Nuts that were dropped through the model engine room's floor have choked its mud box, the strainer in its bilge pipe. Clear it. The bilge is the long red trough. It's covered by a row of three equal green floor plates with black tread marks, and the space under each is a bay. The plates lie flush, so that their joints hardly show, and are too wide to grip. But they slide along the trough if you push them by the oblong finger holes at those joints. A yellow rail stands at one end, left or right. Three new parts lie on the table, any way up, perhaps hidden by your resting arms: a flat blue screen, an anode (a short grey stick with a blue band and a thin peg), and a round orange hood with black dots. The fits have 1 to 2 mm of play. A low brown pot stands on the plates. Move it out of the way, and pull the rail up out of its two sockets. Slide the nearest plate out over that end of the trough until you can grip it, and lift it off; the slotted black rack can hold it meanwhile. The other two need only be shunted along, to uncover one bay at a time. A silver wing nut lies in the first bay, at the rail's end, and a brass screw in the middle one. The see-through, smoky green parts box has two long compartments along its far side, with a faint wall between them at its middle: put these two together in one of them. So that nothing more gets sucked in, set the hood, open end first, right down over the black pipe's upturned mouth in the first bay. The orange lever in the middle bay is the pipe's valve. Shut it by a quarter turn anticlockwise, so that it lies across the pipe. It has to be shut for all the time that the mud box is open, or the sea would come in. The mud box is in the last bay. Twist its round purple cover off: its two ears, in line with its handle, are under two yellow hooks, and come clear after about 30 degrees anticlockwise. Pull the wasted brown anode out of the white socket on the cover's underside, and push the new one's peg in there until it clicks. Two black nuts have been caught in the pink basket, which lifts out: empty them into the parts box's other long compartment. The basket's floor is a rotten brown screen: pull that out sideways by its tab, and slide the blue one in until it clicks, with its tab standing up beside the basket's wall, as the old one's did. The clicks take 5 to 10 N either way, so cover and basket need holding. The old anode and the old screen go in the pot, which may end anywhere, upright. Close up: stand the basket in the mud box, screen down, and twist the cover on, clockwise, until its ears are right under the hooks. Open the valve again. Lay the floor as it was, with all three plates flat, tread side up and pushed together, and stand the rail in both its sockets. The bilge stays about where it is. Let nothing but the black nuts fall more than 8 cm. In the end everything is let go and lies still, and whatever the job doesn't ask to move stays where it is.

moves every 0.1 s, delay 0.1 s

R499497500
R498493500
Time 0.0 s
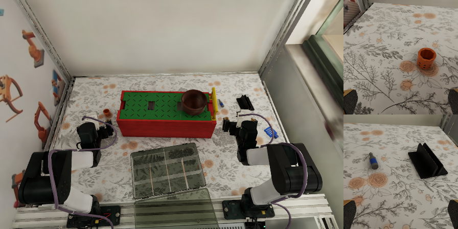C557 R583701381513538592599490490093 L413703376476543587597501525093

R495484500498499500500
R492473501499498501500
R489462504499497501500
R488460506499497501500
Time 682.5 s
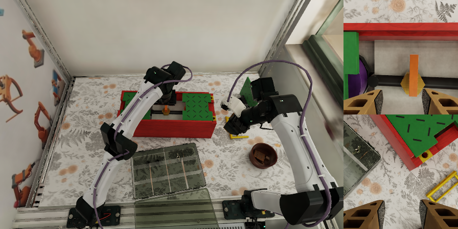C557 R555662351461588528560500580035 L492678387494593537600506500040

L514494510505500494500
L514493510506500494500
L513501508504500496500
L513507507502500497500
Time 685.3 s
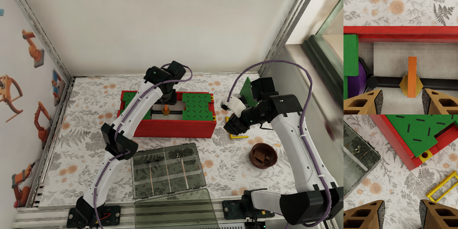C557 R555662351461588528560500580035 L493677388495592538600505500040

L512497508505500495500
L512497508504500495500
L513491509506500494500
L514484511508500492500
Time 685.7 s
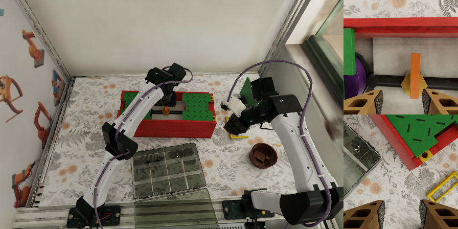C557 R555662351461588528560500580035 L492679387493593535600507500040

L513490509506500493500
L512493509505500494500
L513493508505500494500
L514493508505500494500
L513492508505500494500
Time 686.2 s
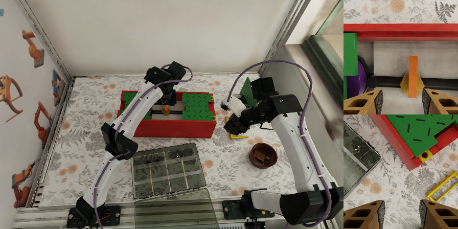C557 R555662351461588528560500580035 L493678388494593537600506500040

L513494508505500494500
L513498508504500495500
L513501507504500496500
L513501508504500496500
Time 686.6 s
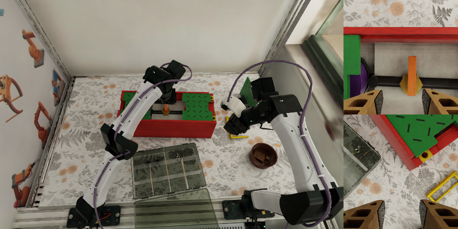C557 R555662351461588528560500580035 L493676388495592538600505500040

L512501508504500496500
L512500509504500495500
L513497509505500495500
L514492511507500493500
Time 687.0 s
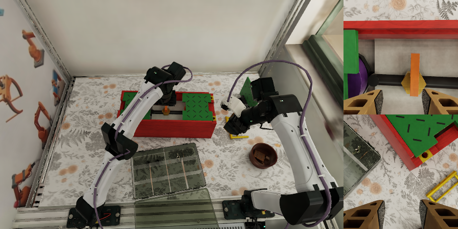C557 R555662351461588528560500580035 L492679387493593535600507500040

L515490511507500493500
L514489512507500493500
L515485512508500492500
L514490510507500493500
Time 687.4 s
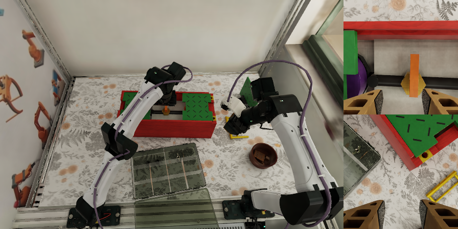C557 R555662351461588528560500580035 L493676388495592538600505500040

L513498508504500495500
L512500507504500496500
L513497508504500495500
L513497508504500495500
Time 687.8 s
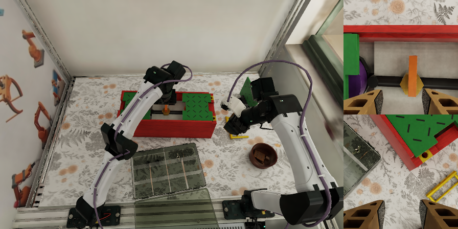C557 R555662351461588528560500580035 L493677388495593537600506500040

L512495509505500495500
L513498509504500495500
L513502508503500496500
L513503508503500496500
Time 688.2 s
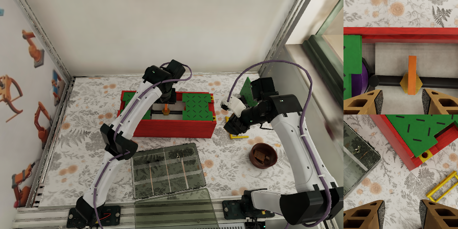C557 R555662351461588528560500580035 L493675388496592539600505500040

L513505509503500496500
L513506509503500496500
L513505509503500496500
L514508509503500496500
L514510509503501496500
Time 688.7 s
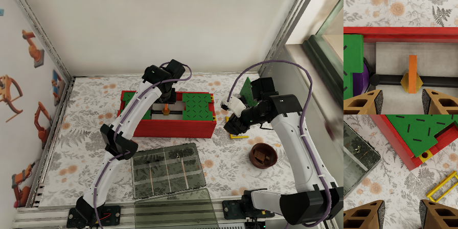C557 R555662351461588528560500580035 L492675387495592538600505500040

L514515510504501496500
L516507512507502492500
L520495517512502489500
L521497518512503489500
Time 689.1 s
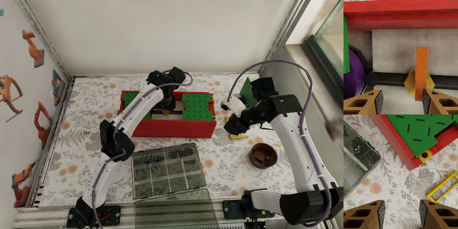C557 R555662351461588528560500580035 L491685385490594532599510500040

L521500518511503490500
L520503516509503491500
L520506516508502492500
L518508514506502493500
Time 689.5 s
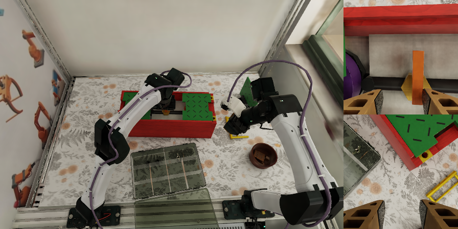C557 R555662351461588528560500580035 L492685386494593537600507499040

L518511514506502494500
L518511514505502494500
L518513513505502494500
L518516513504502494500
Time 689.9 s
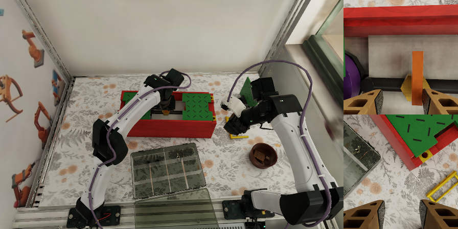C557 R555662351461588528560500580035 L492685386495592538600506499040

L518515513504502495500
L517514513504502495500
L517508514505502495500
L517507513504502495500
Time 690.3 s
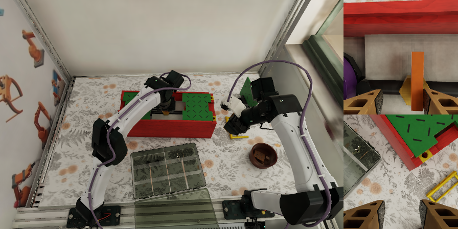C557 R555662351461588528560500580035 L492687386495593538600506499040

L517505513504502495500
L517505513504502494500
L516505513504502494500
L517505513504502494500
L517505513504501495500
L516505513504501495500
L516505513505501495500
L516504513505501494500
L516504513505501494500
L516504512504501495500
L516503512504501495500
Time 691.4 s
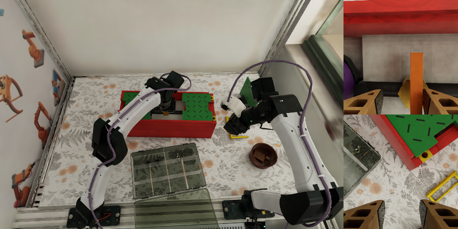C557 R555662351461588528560500580035 L492688387495593538600506498040

L516503512504501495500
L516503512504501495500
L516503512504501495500
L516503512504501495500
L515502512505501495500
L512498510505501495500
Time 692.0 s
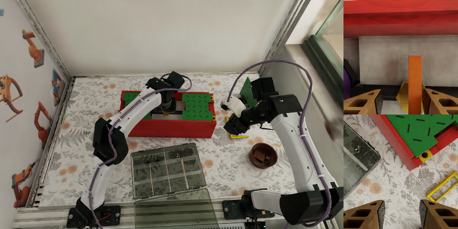C557 R555662351461588528560500580035 L493690388496593538600505498040

L509496508504501495500
L506497505503501497500
L505497503502501497500
L505498502
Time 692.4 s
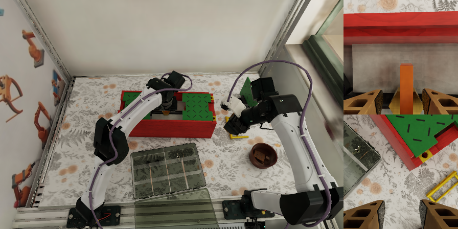C557 R555662351461588528560500580035 L495689389498592540600503498040

L504498502
L504498502
L503498502
L503498502
L504498502
L504498501
L504498501
L503498502
L503498502
L503498502
L504498501501501499460
L504498501501501499460
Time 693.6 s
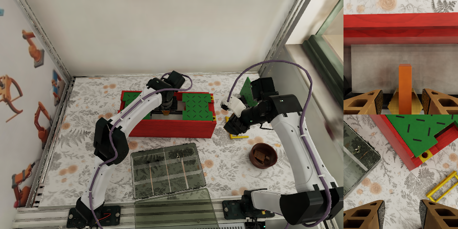C557 R555662351461588528560500580035 L495689389499592540600502498016

L503498502501501499484
L500498502502500500490
L500498502502500500490
L500498502502500500490
L500498502
L500498502
L500498502
L500498502
L500498502
L500498502
L500498502
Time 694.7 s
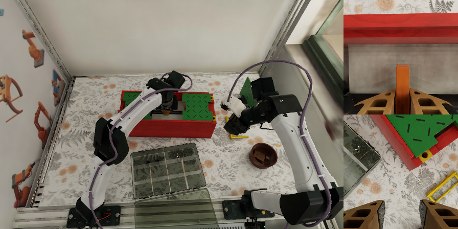C557 R555662351461588528560500580035 L496689389500592540600501498011

L500498502
L500498502
L500498502
L500498502
L500498502
L500498502
L500499502501502500490
L501498502501505500490
L502498502501511500490
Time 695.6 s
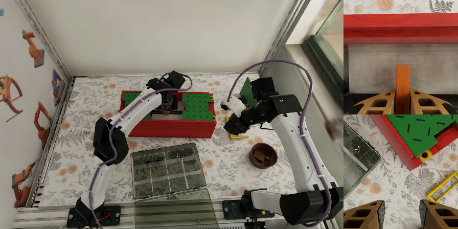C557 R555662351461588528560500580035 L496689389500592540600501498011

L503498501501517500490
L504499501501523500490
L505499500500526500490
L506498499500529500490
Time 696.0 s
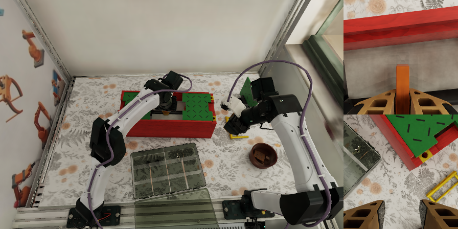C557 R555662351461588528560500580035 L497689389507591541598501482011

L506498499500531501490
L507498498500532501490
L506498498500533501490
L506498497501533500490
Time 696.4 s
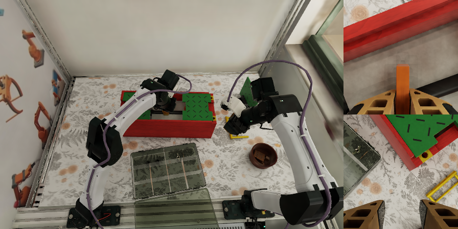C557 R555662351461588528560500580035 L498689389517592537590501457011

L506498497501532500490
L506498497502531501490
L505498497502530501490
L505498497502531501490
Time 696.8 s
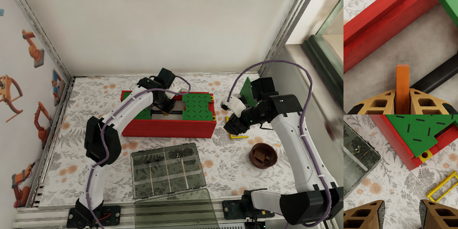C557 R555662351461588528560500580035 L499689388526591531576501435011

L505498497502532501490
L504498496503533502490
L504498496503533502490
L504498496503533502490
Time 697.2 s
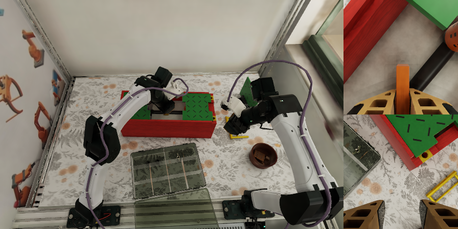C557 R555662351461588528560500580035 L500689387533591526559501420011

L503498496503534502490
L503498496504534502490
L503498496504534502490
L502498496505533501490
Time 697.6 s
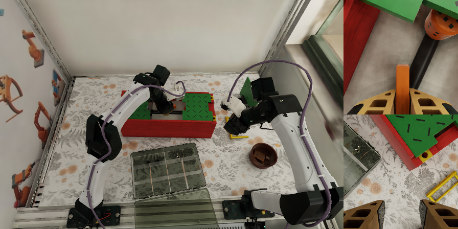C557 R555662351461588528560500580035 L500689386538591517536502407011

L501498496505533501490
L501498497505531501490
L501497496505531500490
L501497497504525500490
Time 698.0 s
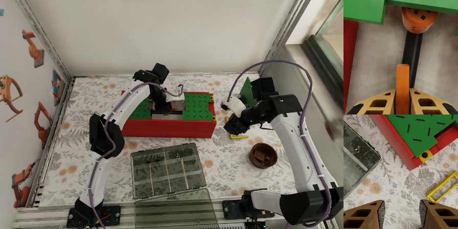C557 R555662351461588528560500580035 L501689385541591508512504401011

L501498498504521500490
L501498499504516499490
L501497500504512499490
L501497500503509499490
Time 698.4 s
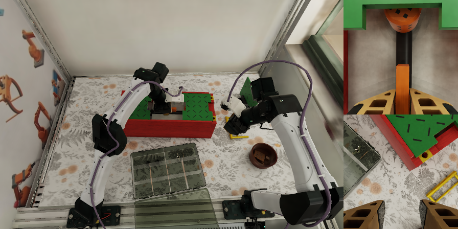C557 R555662351461588528560500580035 L501689384542591504499505400011

L501498500503510499490
L501497500503510499490
L501497500503510499490
L501497500503510499490
L501497500503509499490
L501497500503509499490
L501497500503509499490
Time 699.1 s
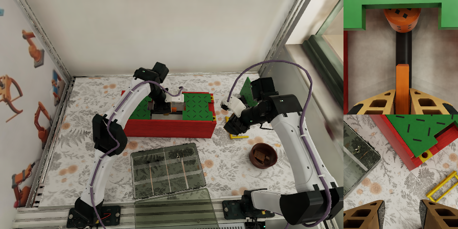C557 R555662351461588528560500580035 L501689384542591504499504400011

L501497500503509499490
L501498500503509499490
L501497500504509499490
L501497500504509499490
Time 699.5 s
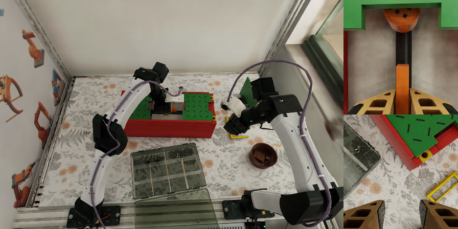C557 R555662351461588528560500580035 L501689384542591503498504400011

L501498500503509499490
L501498500503509499490
L501497500504509499490
L501497500504509499490
L501498500503509499490
L501497500503509499524
L501497500504509499524
L501498499502506499518
L501501494497502498500
L501501491494500498500
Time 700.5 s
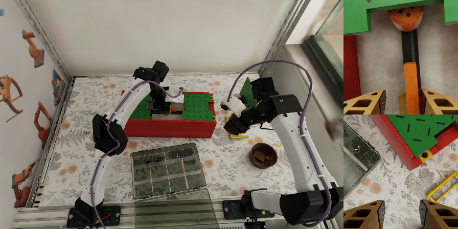C557 R555662351461588528560500580035 L501689387541591508490513401034

L501501491494500498500
L501501491494499498500
L501501491493499498500
L501501491493499498500
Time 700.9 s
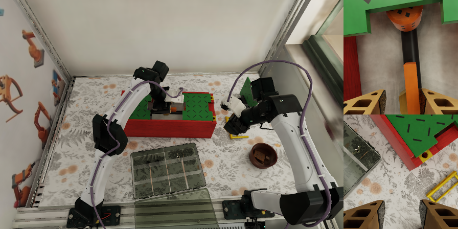C557 R555662351461588528560500580035 L501689387541591508489513402034

L501501491493499498500
L501501491493499498500
L501501491493498498500
L501501491493498498500
L501501491493498498500
L501501491493498498500
L501501491493498498500
L501501491493498498500
L501501491494499498500
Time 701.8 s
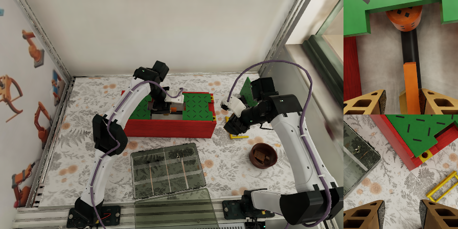C557 R555662351461588528560500580035 L501688387541591508489514402034

L501501493494499498500
L500502494495499499500
L499503494496499500500
L499504494496499500500
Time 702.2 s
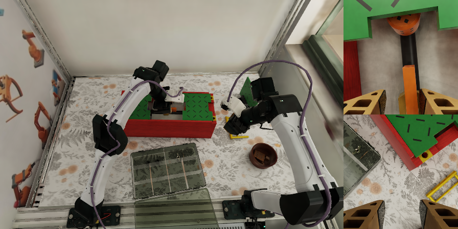C557 R555662351461588528560500580035 L501688386543590507489513401034

L499504495496499500500
L499504495496499500500
L499504494496499500500
L499504495496499500500
L499504495496499500500
L499504495496500500500
R499500503500502500500 L499500494497500500500
R497500506499504500500 L499496495498500499500
R495502512498509500534 L499485495500500497500
R492503519497513500534 L499473495503500496500
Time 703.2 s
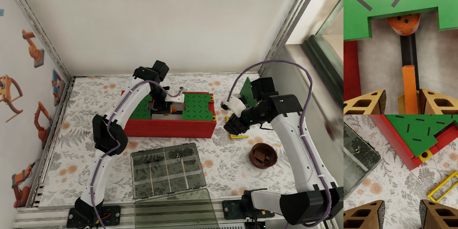C557 R555662351461588528561501579043 L501688386543590507490512401034

R489503530497519499518 L499459496505499494500
R488501538497525499500 L498445496508499492500
R488499541498528500500 L494438493509496491506
R490499541499529500500 L489438489508494492506
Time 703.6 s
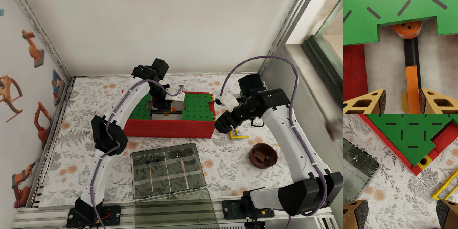C557 R549665358467591527574507567069 L502681386545589510491516402036

R490499540500530501500 L481449486504489494500
R489499541501531501500 L478463487502485496500
R488500542502531502500 L472478486499479498500
R488500543503531502500 L467484487499475499500
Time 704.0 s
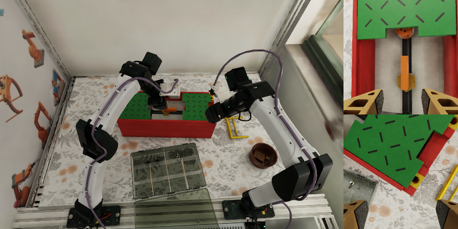C557 R546666366474592530587509549069 L497670381547587515500517401039

R489500542504531502500 L464483488500472499500
R489499541505530503500 L462481490502471499500
R490502540506530503500 L462481490502470499500
R490505540507529504500 L461484490502470499500
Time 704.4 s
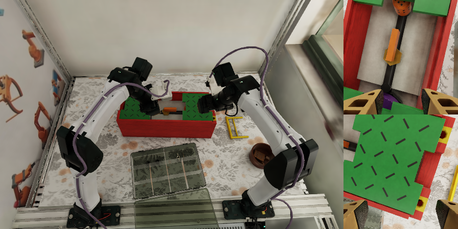C557 R541669376481591536597511521069 L485669373541589522527511404039

R491508536507525503500 L461486489502469499500
R493509532507521503500 L460488489502469499500
R496506526507515502500 L460488489502468499500
R498505520506511501500 L459488488502468498500
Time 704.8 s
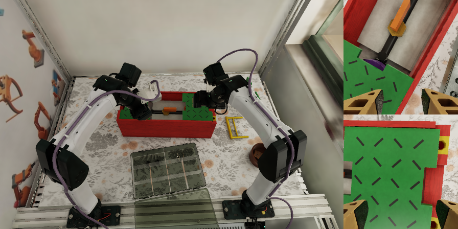C557 R538672381486591540599514504069 L475667368534590528549508413039

R499504515505507500500 L459489488503468498500
R499506511504505499500 L458489487503469498500
R499507509503504498500 L459490487503469498500
R500507508502503498500 L459491486503468498500
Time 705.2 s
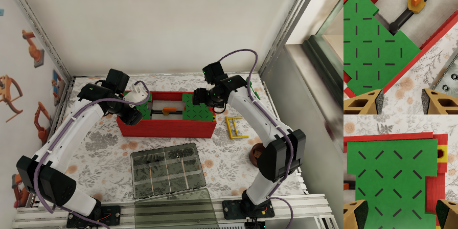C557 R538672384486589543599516499069 L464665362526590535572506431039

R500506508502503498500 L459492486504469499500
R500506508502502498500 L460493485504470499500
R500506508502502497500 L458493485504470499500
R500506508502502497500 L457494483503469498500
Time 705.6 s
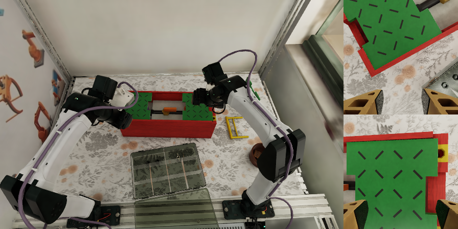C557 R538672384486589544599516499069 L454664357518589541588504453039

R500506508502502497500 L458495483503470498500
R500506507502502498500 L462497482503473499500
R500505507502502498500 L467499483502477500500
R500505506502502498500 L471500485501480500500
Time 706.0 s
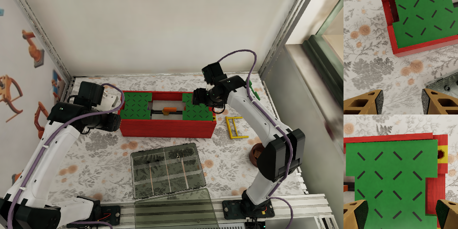C557 R538672384487589544599516499069 L443662352509588547598501480039

R501505505501502498500 L475500487501483501500
R500505505 L478500488501486501500
R500505504 L480500489502488502500
R500505504 L481500489502489502500
